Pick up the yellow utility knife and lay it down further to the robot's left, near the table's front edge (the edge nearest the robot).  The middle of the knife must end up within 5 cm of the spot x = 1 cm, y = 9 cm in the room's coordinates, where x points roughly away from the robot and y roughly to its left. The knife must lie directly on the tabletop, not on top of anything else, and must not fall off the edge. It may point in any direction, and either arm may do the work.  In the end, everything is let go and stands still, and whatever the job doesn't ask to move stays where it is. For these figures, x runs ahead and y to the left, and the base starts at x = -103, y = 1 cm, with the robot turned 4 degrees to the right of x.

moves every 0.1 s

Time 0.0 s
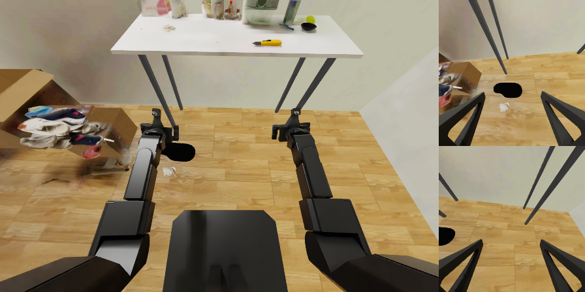C560 R577626350511553584599485496100e579603232 L437625350491553584599515501099e430602232

R502498499499499499500 B500500503
R501495499498498499500 L500498501
R511486496496494495493 L500498501
R519475493494491492493
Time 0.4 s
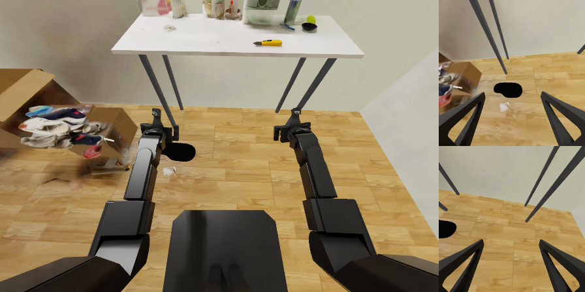C560 R579625348509558581598482502095e583601232 L437625350491553584599515501099e430602232

R528465492493490490494
R527463492493488490500
R527461494493488489500
R530459495493488488500
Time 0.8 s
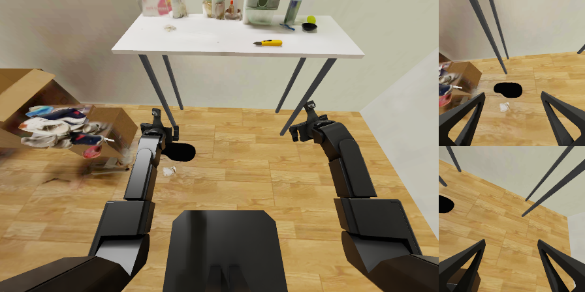C560 R589616342504570571593471523091e601594232 L437625350491553584599515501099e430602232

R529457497494488489494
R530460495494489489494
R530462494493488489494
R529463493492488489500
